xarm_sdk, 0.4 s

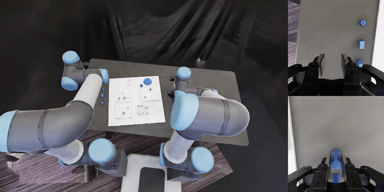R 426 -147 52, 0 0 -100, 17 -99 0, 15. L 399 447 143, 0 0 -100, 17 -99 0, 28. Camera -151 37 1080, 48 3 -87, 8 -100 1
right.set_servo_cartesian([425.9, -146.8, 52.1, 180.0, 0.1, 9.7])
right.set_gripper_position(153)
left.set_servo_cartesian([399.0, 447.4, 143.2, 180.0, -0.2, 9.7])
left.set_gripper_position(282)

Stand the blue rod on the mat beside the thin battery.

right.set_servo_cartesian([425.7, -146.6, 51.2, 180.0, 0.3, 9.7])
right.set_gripper_position(304)
left.set_servo_cartesian([399.1, 447.4, 143.3, 180.1, -0.2, 9.7])
left.set_gripper_position(284)
